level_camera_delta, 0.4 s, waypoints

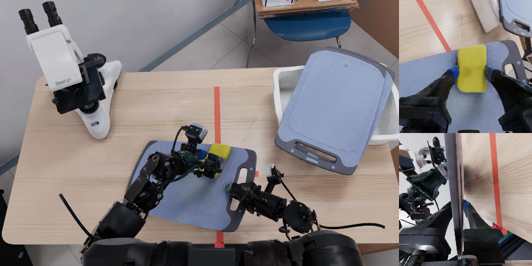R 29 853 214, -79 41 46, 39 91 -16, 7. L -10 860 303, 59 73 35, 78 -40 -47, 51. Camera 994, -5 91 40, 100 6 0

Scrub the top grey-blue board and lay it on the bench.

R500500500500500500493 L450527511493489501459
